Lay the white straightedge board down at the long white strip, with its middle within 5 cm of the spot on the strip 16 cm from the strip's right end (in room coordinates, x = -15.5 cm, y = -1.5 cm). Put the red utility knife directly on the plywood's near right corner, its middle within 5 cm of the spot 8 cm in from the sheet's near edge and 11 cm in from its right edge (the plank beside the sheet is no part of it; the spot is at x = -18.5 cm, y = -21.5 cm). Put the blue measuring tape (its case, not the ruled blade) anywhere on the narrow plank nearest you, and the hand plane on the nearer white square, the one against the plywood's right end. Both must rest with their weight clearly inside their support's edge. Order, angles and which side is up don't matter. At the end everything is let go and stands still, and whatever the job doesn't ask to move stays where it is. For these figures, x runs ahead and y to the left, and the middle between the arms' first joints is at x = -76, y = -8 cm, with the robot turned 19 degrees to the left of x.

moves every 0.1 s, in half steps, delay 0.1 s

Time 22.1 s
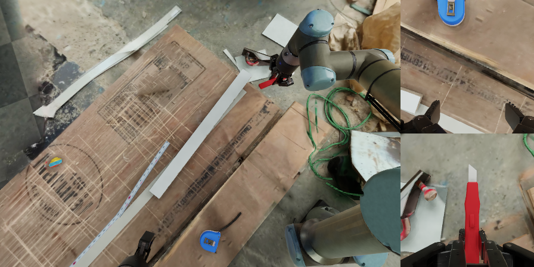C580 R568699334498600496540497408020 L457672190500600500470500405087

R405496377505504496490
R405500377507502498490
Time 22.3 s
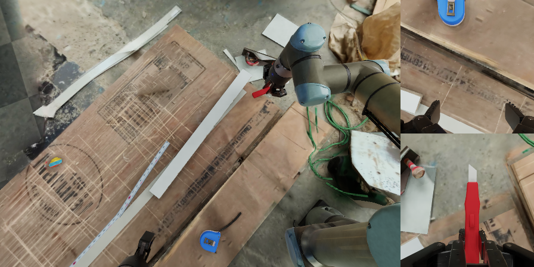C580 R559699322499600497538498408020 L457672190500600500470500405087

R415518387
R424532398504502498490
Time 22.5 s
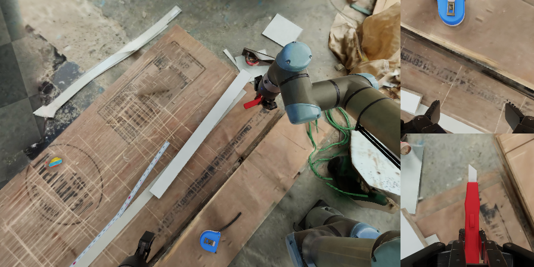C580 R551700312499600499538499408020 L457672190500600500470500405087

R454546438
R474550468
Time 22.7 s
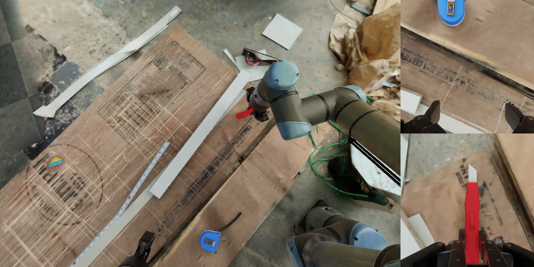C580 R545704304501600500538500407020 L457672190500600500470500405087

R496542495
R498532496
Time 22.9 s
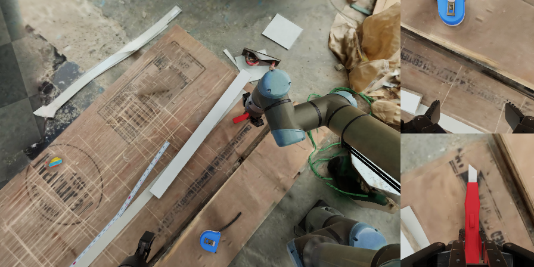C580 R545708303501600500537500407020 L457672190500600500470500405087

R501514498
R501508498
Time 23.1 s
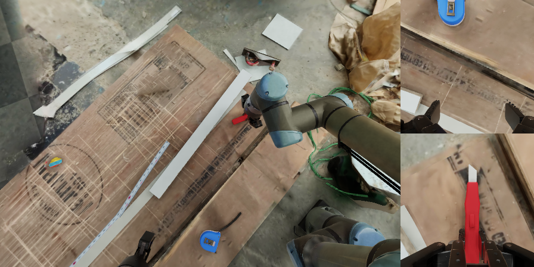C580 R545710303501600500537500407020 L457672190500600500470500405087

hold
hold
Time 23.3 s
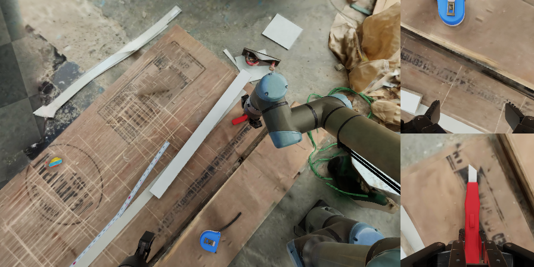C580 R545710303501600500537500407020 L457672190500600500470500405087

hold
R500500500499500502532
R500498500499500502532
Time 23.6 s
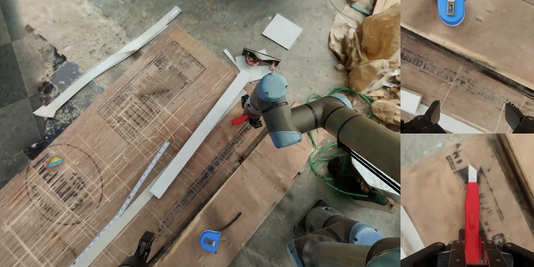C580 R545710303500600500537500407020 L457672190500600500470500405087

R500498500500500500532
R499496502502500501521
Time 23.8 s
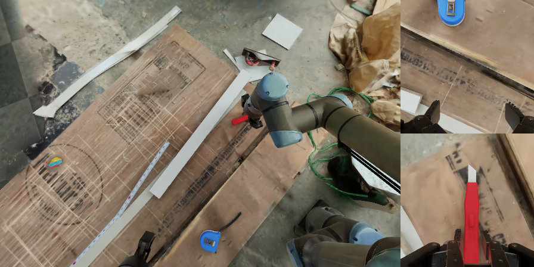C580 R545710303500600499537499407044 L457672190500600500470500405087

R499484502502500501508
R500472500
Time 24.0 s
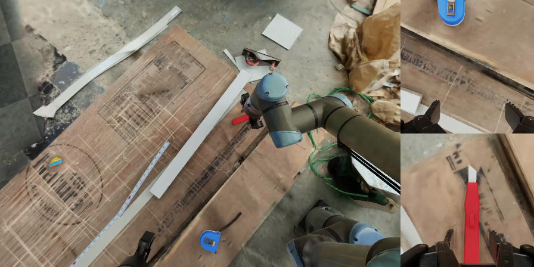C580 R545709303500600500537500407052 L457672190500600500470500405087

R500442500
R499420502
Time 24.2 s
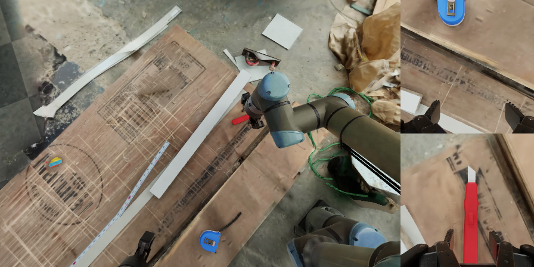C580 R545706303500600500537500407052 L457672190500600500470500405087

R518390496
R537380488
